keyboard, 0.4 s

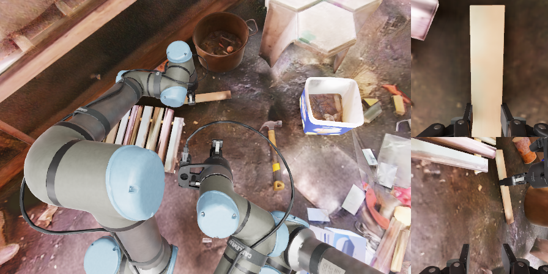R -16 663 149, -5 80 59, 12 -59 80, 42. L -116 871 434, 0 100 -1, -10 1 100, 36. Camera 897, -6 96 28, 100 7 0

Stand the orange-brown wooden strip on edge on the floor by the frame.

L> a2 r94 s13 k4 e1 x36
